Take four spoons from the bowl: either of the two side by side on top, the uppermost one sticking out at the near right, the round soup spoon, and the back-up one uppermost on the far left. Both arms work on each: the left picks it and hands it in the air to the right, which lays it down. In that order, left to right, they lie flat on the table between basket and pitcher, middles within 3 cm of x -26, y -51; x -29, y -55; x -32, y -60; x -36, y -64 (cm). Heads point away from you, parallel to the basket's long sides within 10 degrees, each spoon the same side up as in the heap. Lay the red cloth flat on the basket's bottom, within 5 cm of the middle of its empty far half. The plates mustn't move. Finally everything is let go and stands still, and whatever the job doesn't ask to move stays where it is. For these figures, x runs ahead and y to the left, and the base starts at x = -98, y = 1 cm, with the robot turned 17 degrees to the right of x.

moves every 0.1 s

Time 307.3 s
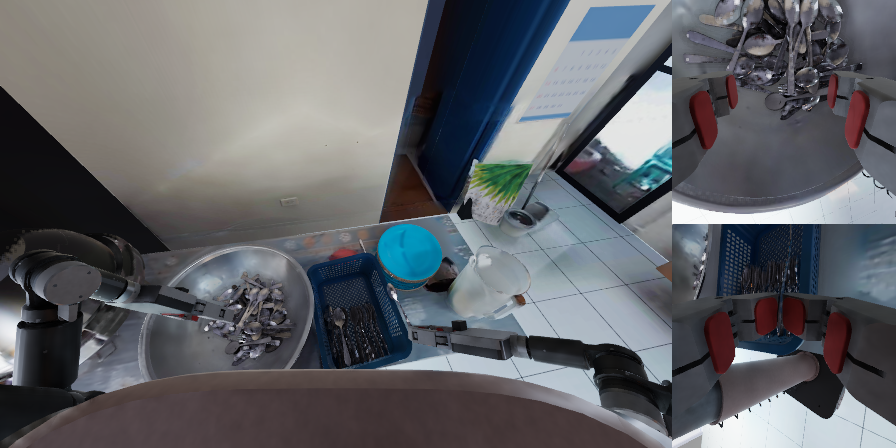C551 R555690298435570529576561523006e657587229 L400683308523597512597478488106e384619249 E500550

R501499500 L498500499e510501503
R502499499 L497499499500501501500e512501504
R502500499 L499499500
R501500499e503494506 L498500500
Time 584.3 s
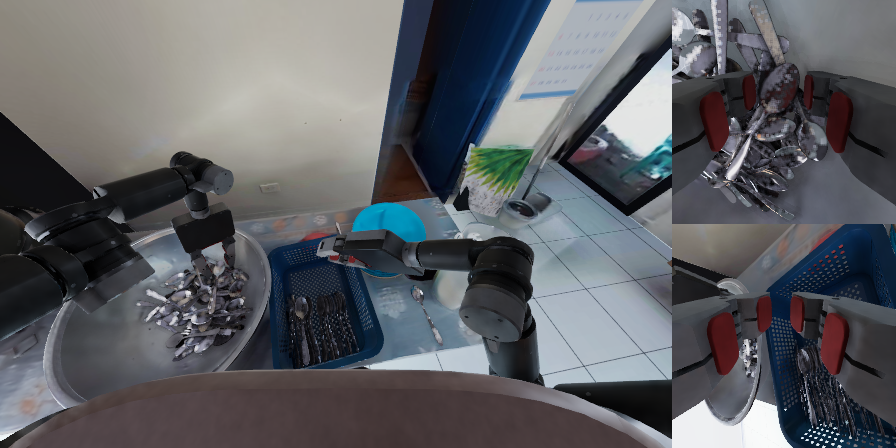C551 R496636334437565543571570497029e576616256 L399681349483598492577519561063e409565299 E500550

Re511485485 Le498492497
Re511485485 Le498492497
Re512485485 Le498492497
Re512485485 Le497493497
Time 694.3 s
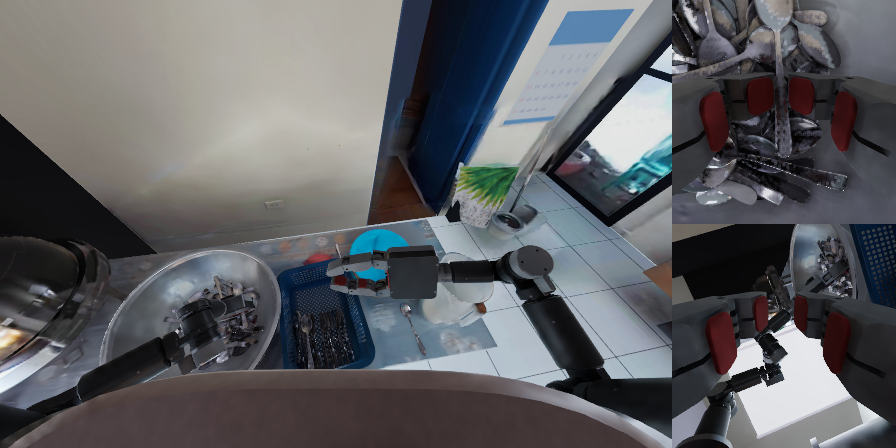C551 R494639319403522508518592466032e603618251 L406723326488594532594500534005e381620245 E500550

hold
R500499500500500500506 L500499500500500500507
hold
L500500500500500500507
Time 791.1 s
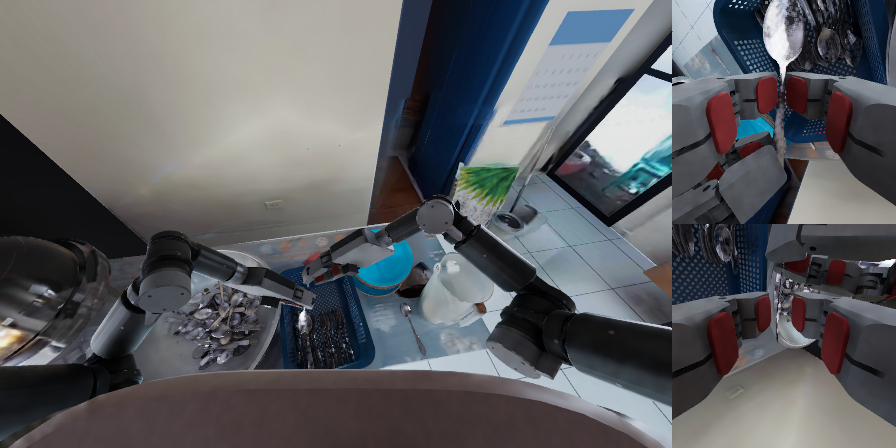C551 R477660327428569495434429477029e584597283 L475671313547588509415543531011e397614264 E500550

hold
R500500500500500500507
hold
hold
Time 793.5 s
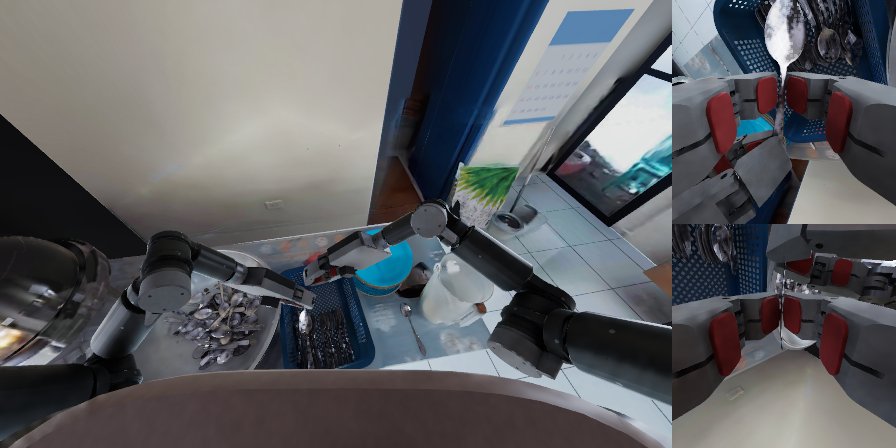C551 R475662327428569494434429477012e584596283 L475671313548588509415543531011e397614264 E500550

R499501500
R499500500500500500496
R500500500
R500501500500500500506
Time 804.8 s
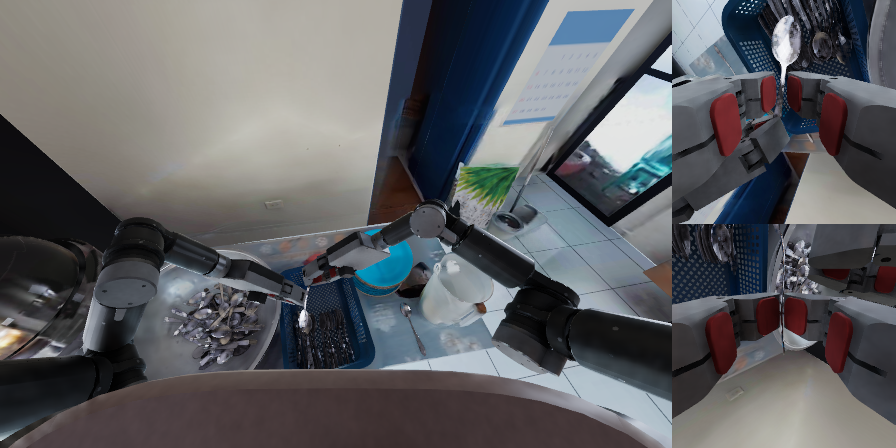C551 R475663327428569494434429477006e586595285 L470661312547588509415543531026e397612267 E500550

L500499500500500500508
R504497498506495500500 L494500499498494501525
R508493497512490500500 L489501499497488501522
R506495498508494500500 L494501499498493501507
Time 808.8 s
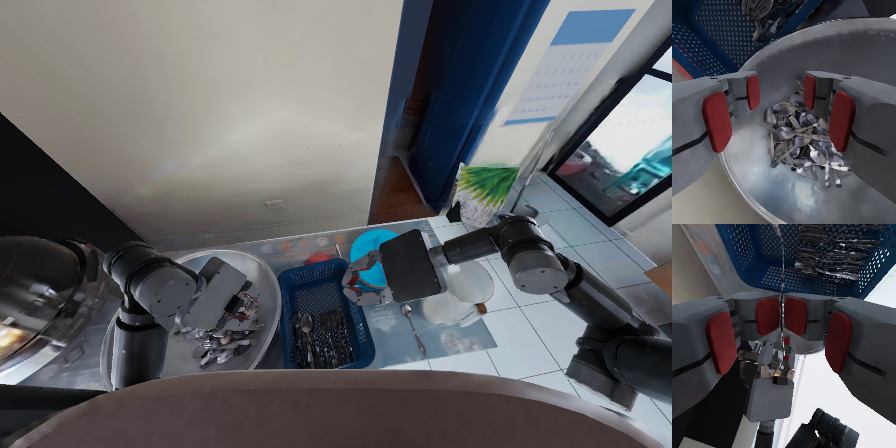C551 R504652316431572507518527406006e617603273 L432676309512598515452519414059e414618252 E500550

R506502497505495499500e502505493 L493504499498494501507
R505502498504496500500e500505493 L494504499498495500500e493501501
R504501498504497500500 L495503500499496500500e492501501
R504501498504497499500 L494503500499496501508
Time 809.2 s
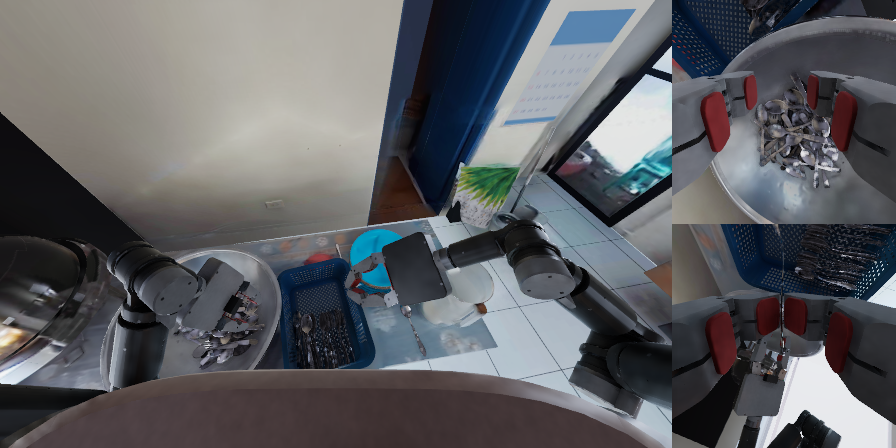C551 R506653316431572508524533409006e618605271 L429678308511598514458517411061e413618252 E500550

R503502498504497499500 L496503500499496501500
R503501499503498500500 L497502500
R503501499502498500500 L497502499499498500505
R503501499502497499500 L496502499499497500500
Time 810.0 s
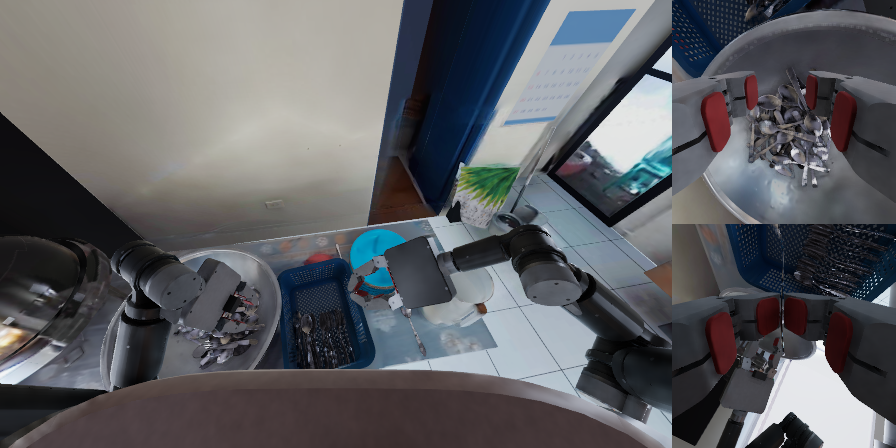C551 R508654315431572509530539413006e620605269 L427680308509599512465515407060e413618251 E500550

R501500499502498500500 L498501500
R502501499 L498501500499499501500
R502501499501499499500 L498501500
R502500500502499499500 L498501500500498500500
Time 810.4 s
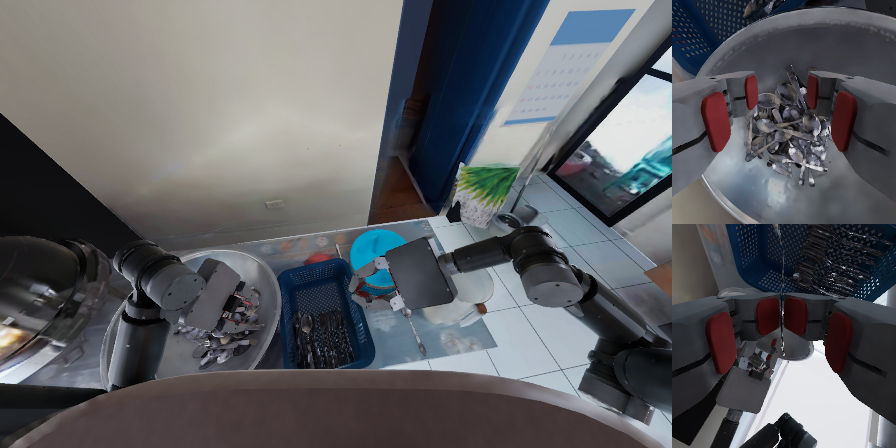C551 R509655314431572509532541414006e621605269 L426681308508599512467514407062e412618252 E500550

R501500499 L498501499
R501500499502498500500 L498501499499498500505
R502501499 L498501500
R502501500501499500500 L498501500500498500500
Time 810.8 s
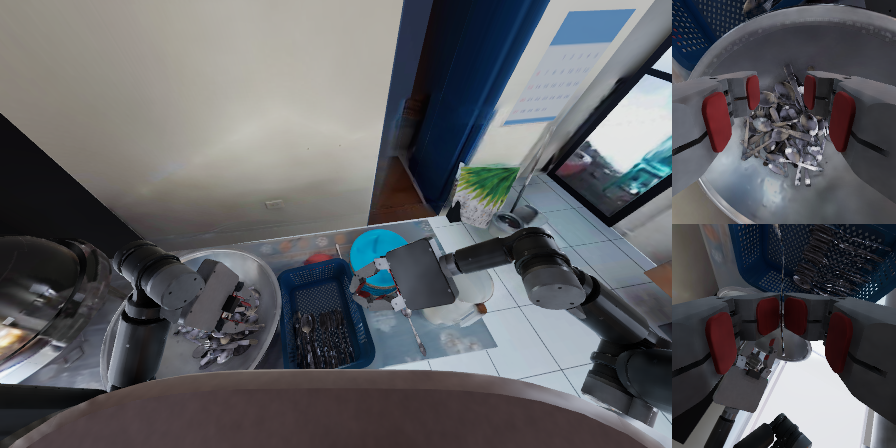C551 R510655314432572509534543416006e622605268 L425681308508599511470513406056e412618252 E500550

R502500500502499500500 L498501500500498500505
R501500499 L498501500
hold
L500500500500500500507
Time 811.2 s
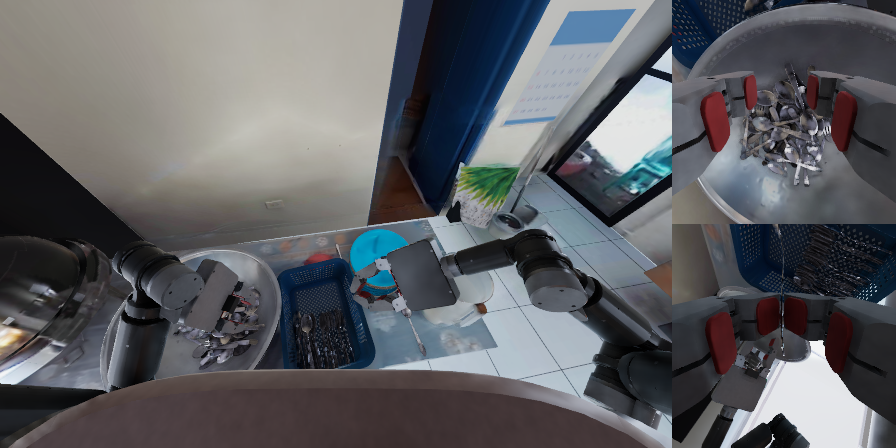C551 R510655314431572510535544417006e622606267 L424681308508599512471513405061e412618251 E500550

hold
hold
L500499500500500500507
hold
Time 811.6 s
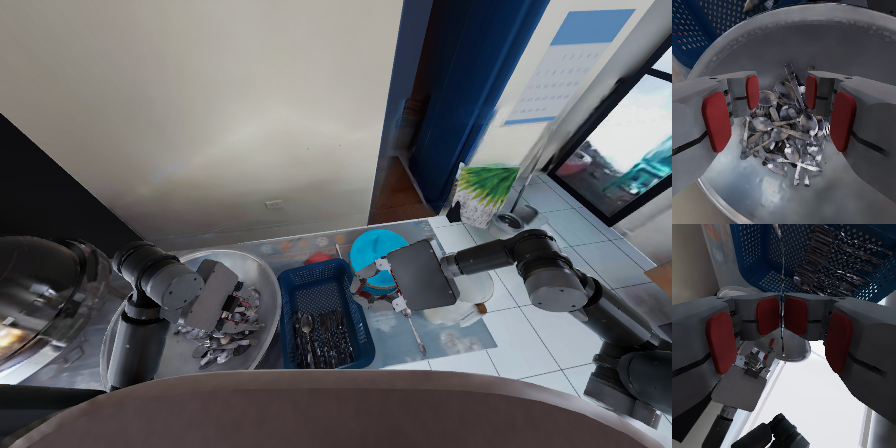C551 R510655314431572510535544417006e622606267 L424681308508599512471513405058e412618251 E500550

hold
L500500501500500500506
hold
hold
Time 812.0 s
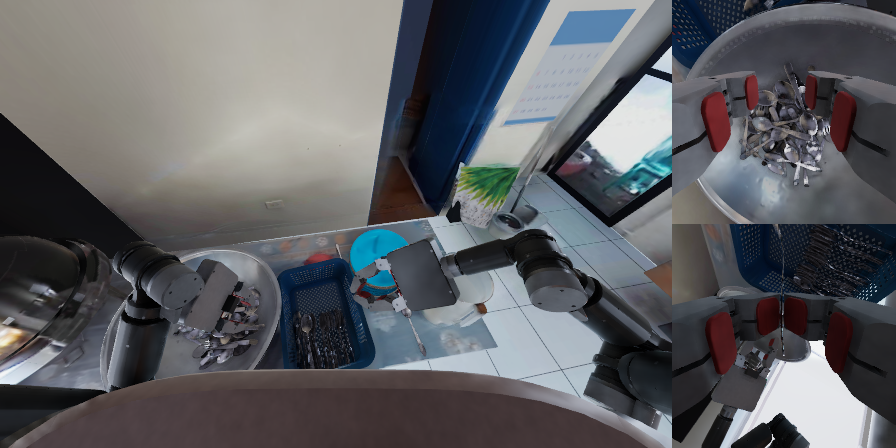C551 R510655314431572510535544417006e622606267 L424682308508599512471513405061e412618251 E500550

L500500500500500500505
hold
hold
hold
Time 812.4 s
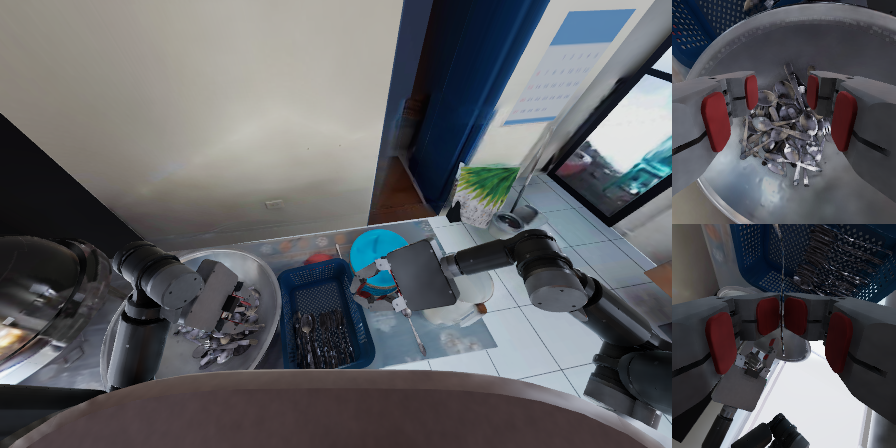C551 R510655314431572510535544417006e622606267 L424682308508599512471513405059e412618251 E500550

hold
L500500500500500500505
hold
hold
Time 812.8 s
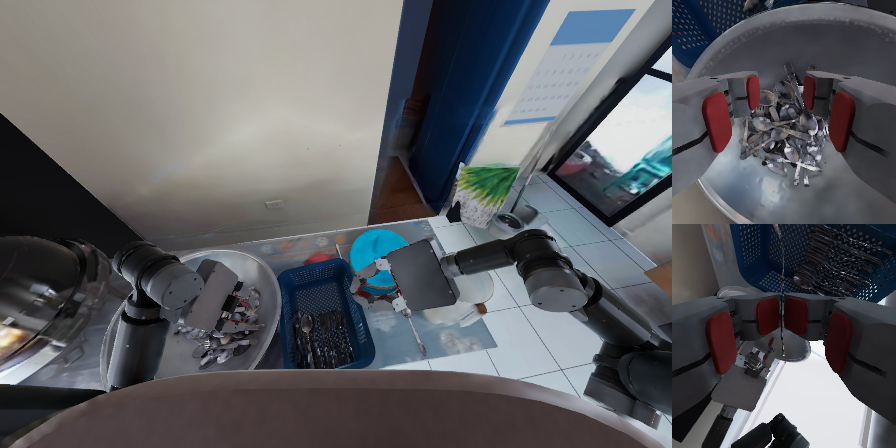C551 R510655314431572510535544417006e622605267 L424682308508599512471513405059e412618251 E500550

L500499500500500500507
R504501499504496499500 L496503499499496501500
R508502497507493499500 L492508499497492501500
R509504497508493499500 L490509499497491501507
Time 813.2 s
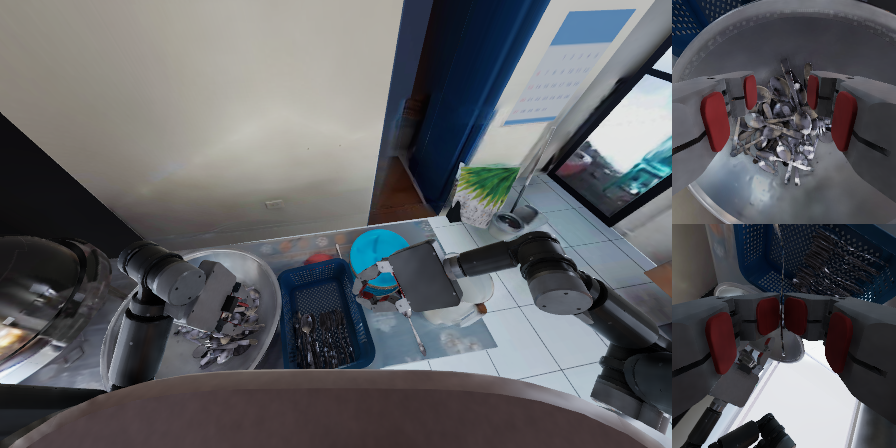C551 R512655313431572510540549422006e624605267 L422684307506599510477511403063e412618251 E500550

R506503497506495499500 L493506500498494501500
R506503497505496499500 L495508499499495501500
R507503498506495499500 L493510499499493501507
R508504497507494498500 L492512498497493501500e492501500
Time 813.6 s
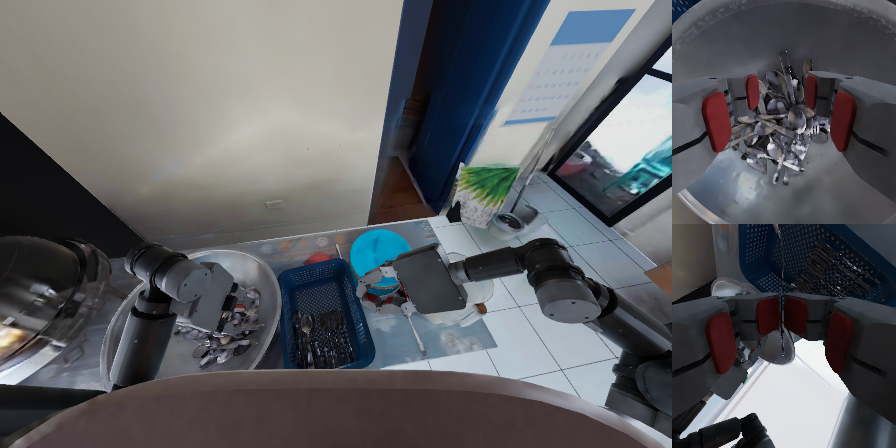C551 R515657312432572512547556432006e628605264 L419688307504600508488508401058e411618250 E500550

R508504497506494498500 L493511499497493500500e490501502
R507504497505495499500 L492510500498494501505
R507505497506495499500e505502490 L493512499499494501500
R507505497506495499500 L495512499499494501500
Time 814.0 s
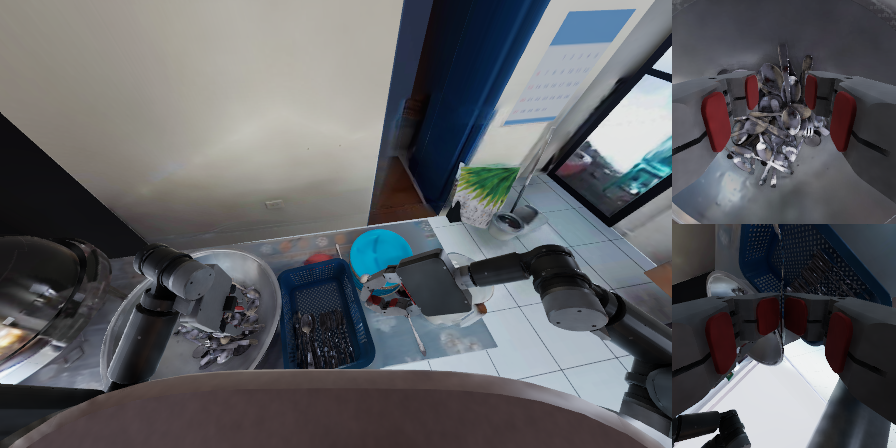C551 R517658311432572512553560441006e630605261 L417692308503600506496506400059e409619250 E500550

R507504497506495499500 L494513498498493501505
R506504498504496499500 L495510498498495500500
R506505498504497499500 L495510499498495500500e492501501
R507505498506496498500 L495511499498494501500e492501501
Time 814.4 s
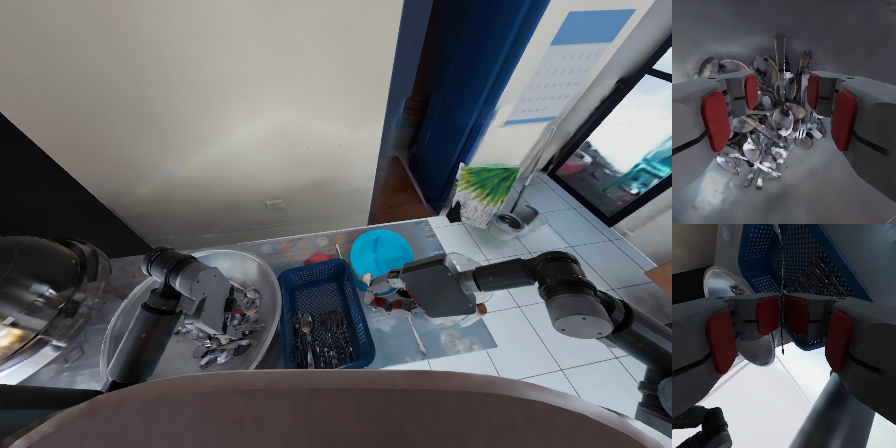C551 R520661310433572514559564450006e633605258 L414698306501600502507502400060e408619250 E500550

R507506496506495498500 L493512499498494501500
R507505497505495499500 L494512499499494501500
R507505497504496499500 L495510499499495501505
R508507497506495498500 L498505500
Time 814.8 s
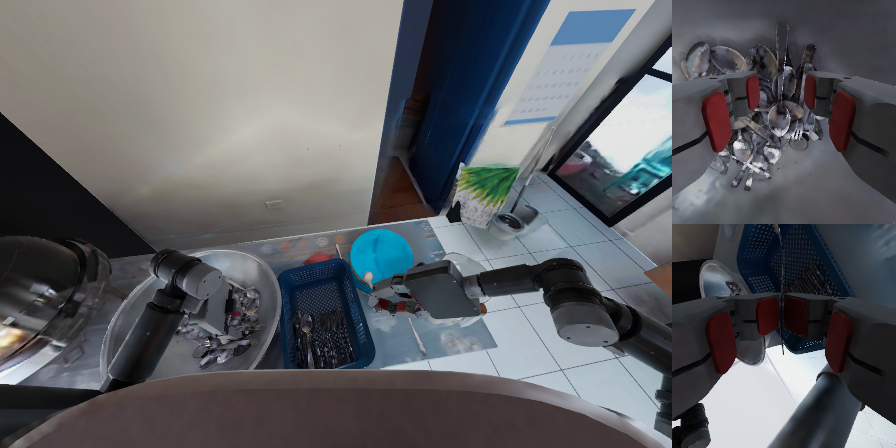C551 R523662309433572515562566459006e636604256 L412702306500600501514501401057e407619250 E500550

R510508496508493497500
R513510495509492497500
R510507498505495498500
R509507498505496498500 L500500500500500500505
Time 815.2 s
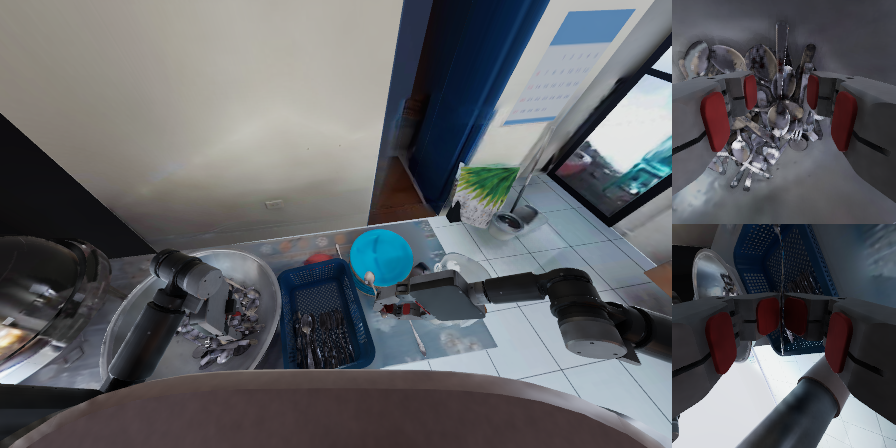C551 R526665308433573516568568472006e645595257 L412703306500600500514500401063e406619250 E500550

R509507496508494498500
R511509494508493497500
R508507497505495498500 L500499500500500500506
R507507497504496499500e504499492
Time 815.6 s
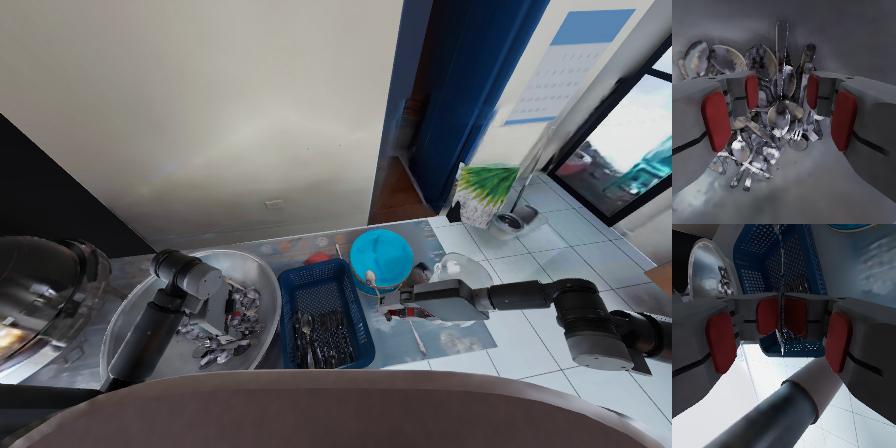C551 R530668307434573518572569487006e649590255 L412703306500600500514500401059e406619250 E500550

R509508497507494498500e505500489
R511509495507494498500 L500500500500500500507
R508507496505495498500 Le495500501
R508508496505496498500 Le495500501
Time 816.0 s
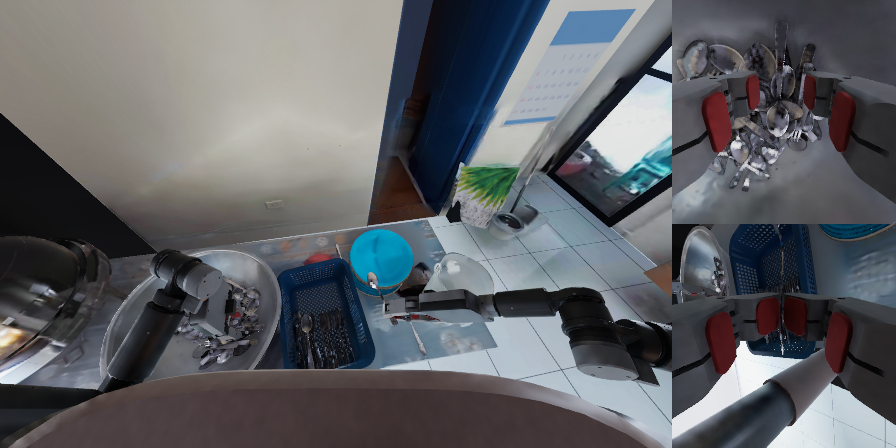C551 R533672305434573519574567500006e652589252 L412703306500600500515500401059e406619250 E500550

R509509497506496498500 L500500500500500500508
R511511495505495498500
R510510495505495498500e504501487
R510509497505496498500e502504486 L500499500500500500505
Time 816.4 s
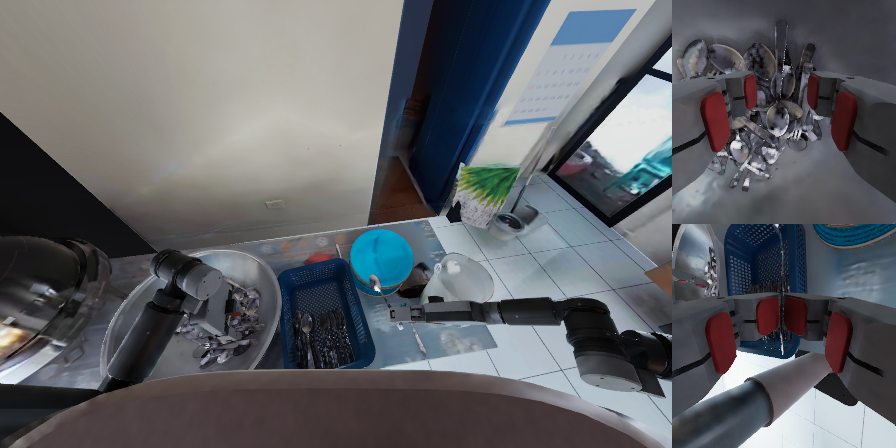C551 R538676304435573521576564510006e653589248 L412703306500600500515500401063e405619250 E500550

R507509496504497499500
R507511496504497499500
R507512495504497499500 L500500500500500500505
R508513495503498498500
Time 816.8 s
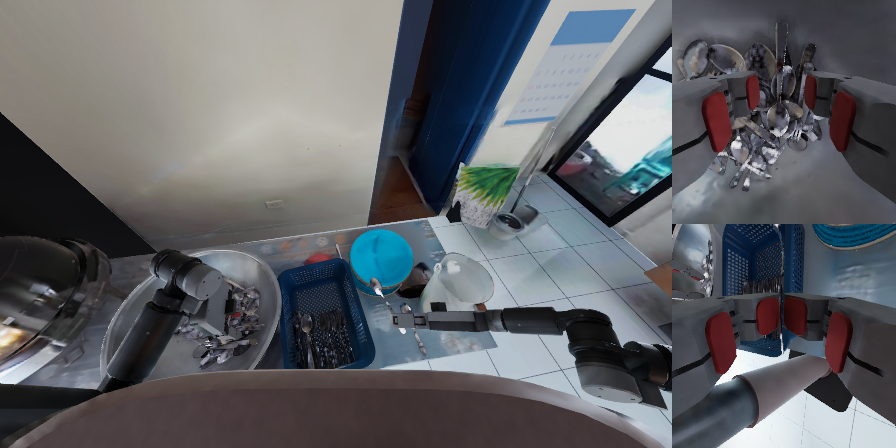C551 R540680302435572523576562519006e654589244 L412703306500600500515500401059e405619250 E500550

R508512496503497498500
R506509497503497499500
R504510497
R502513497501499499500
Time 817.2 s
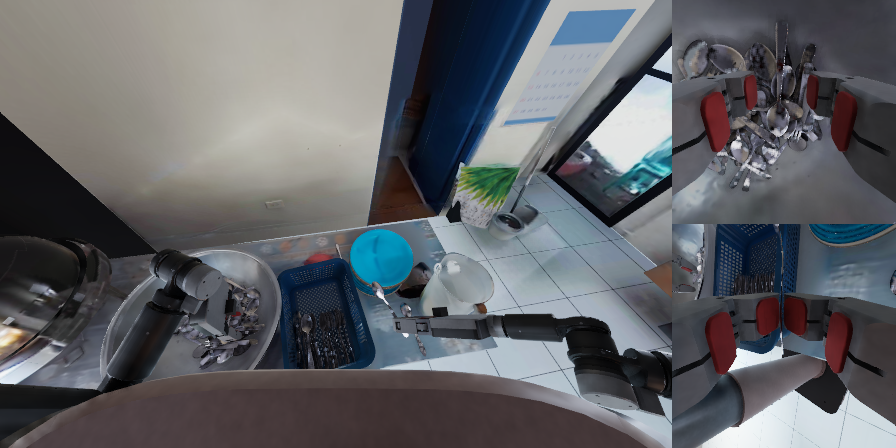C551 R542684301435573523576561523006e655589242 L412703306500600500515500401062e405619250 E500550

R502514497
R502513498502499500500
R502514497 L500500500500500500506
R502513497501499499500
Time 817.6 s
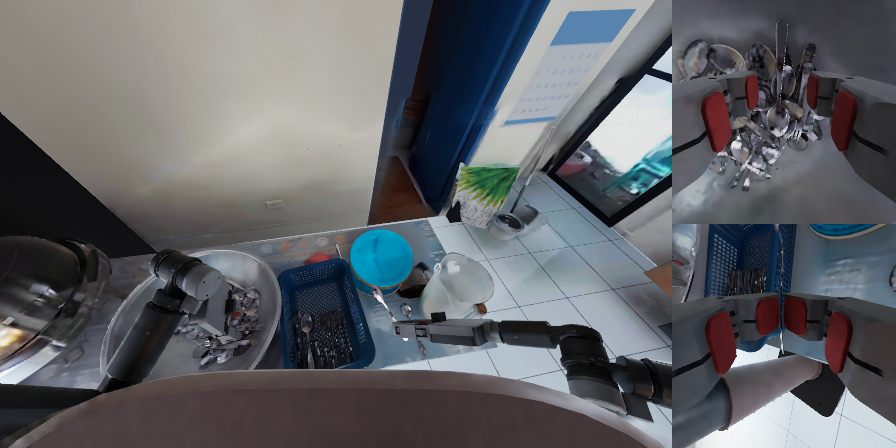C551 R543691300435573524576559526006e653592240 L412703306500600500515500401058e405619250 E500550

R500513497
R499513498 L500499500500500500507
R498513498
R498514498
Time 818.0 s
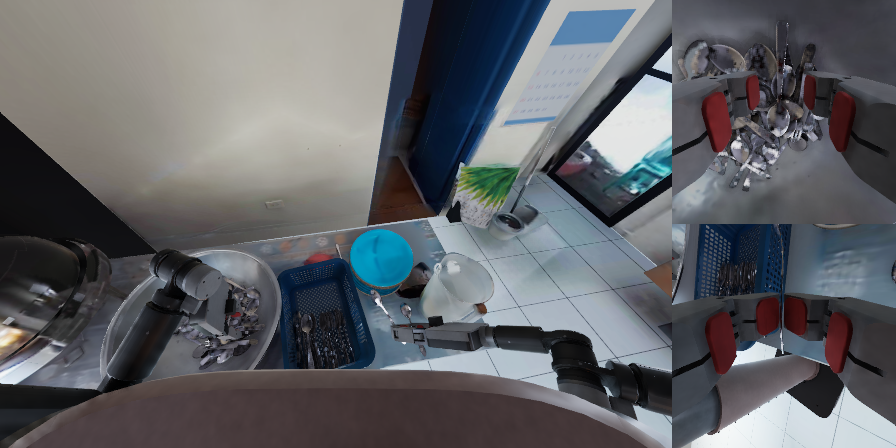C551 R543696299436573524576559527006e652595239 L412703306500600500515500401056e405619250 E500550

R498513498 L500500500500500500507
R499513498
R499511498
R499511498 L500500500500500500506
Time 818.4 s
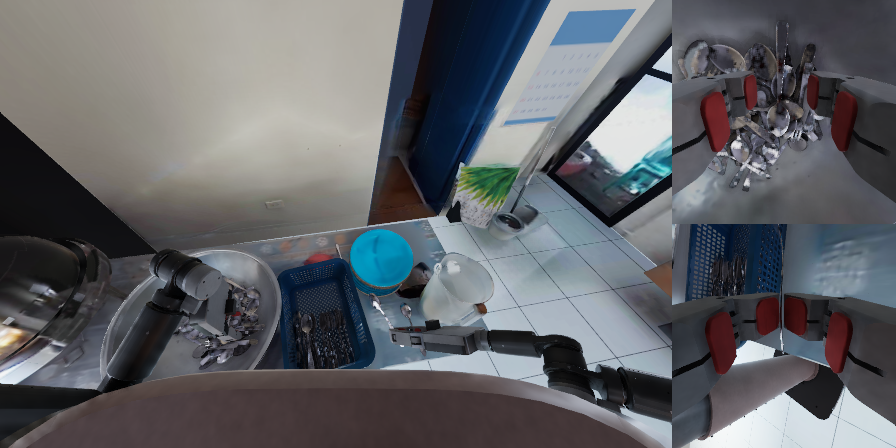C551 R542702298436573524576559527006e649598238 L412703306500600500515500401061e405619250 E500550

R498513499
R498513499e492510494
R498513498e492510493 L500499501500500500506
R498512499
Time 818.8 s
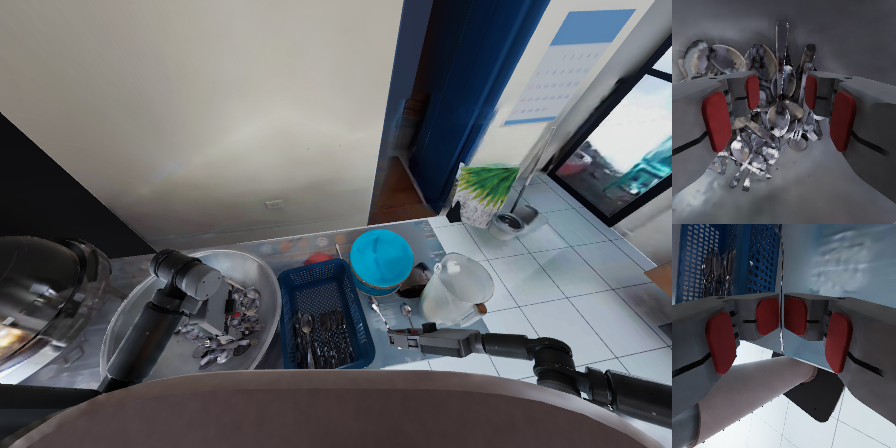C551 R542708297436573524576559527006e646601237 L412703306500600500515500401058e405619250 E500550

R499512498
R499511498 L500500500500500500506
R499506499
R499505499
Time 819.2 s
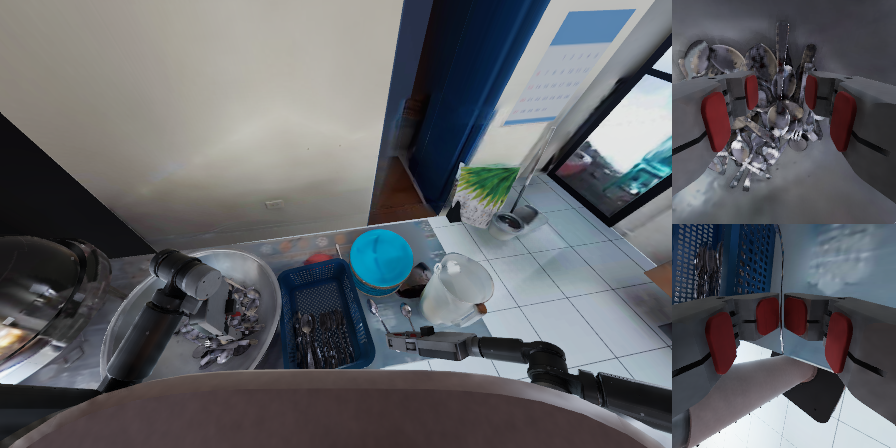C551 R541711296436573524576559527006e645603237 L412703306500600500515500401060e405619250 E500550

R499507499 L500499500500501500505
R499508499 L500500500
R499507500
R500506500
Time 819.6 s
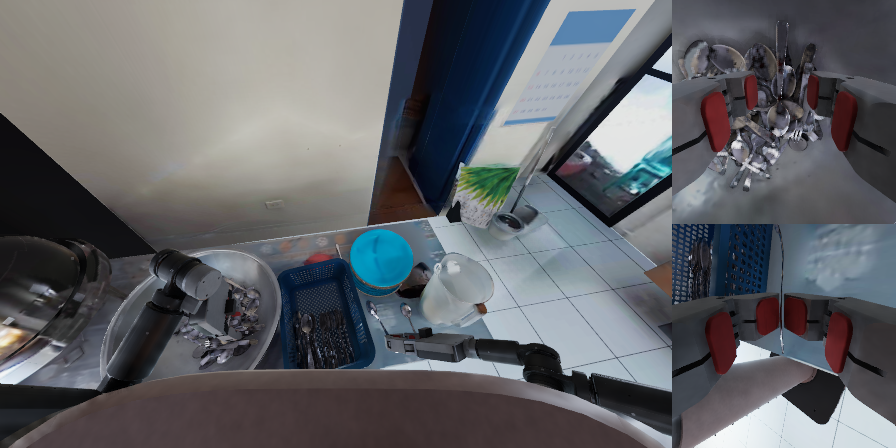C551 R541715296436573524576559527006e643605237 L412703306500600500515500401060e405619250 E500550

R500505499e495505495
R499505499e495505494
R498504499
R500504499
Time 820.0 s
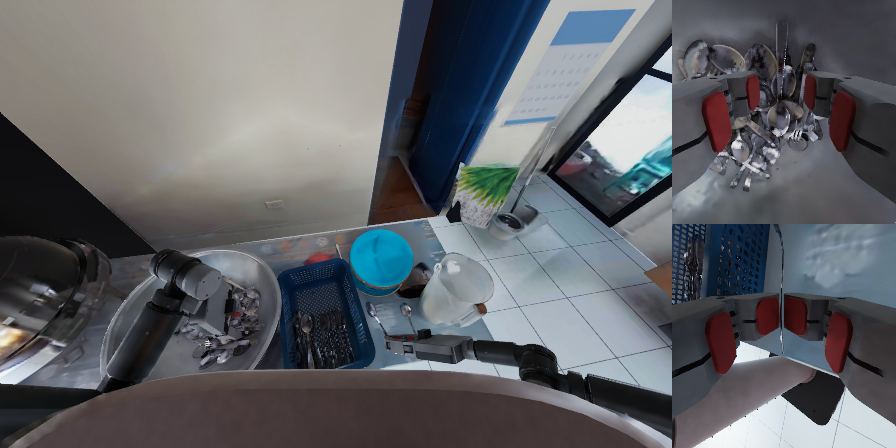C551 R541717295436573524576559527006e641606236 L412703306500600500514500401059e405619250 E500550

R500504499
R500503500
R500503500
R499502500 L500499500500500500505
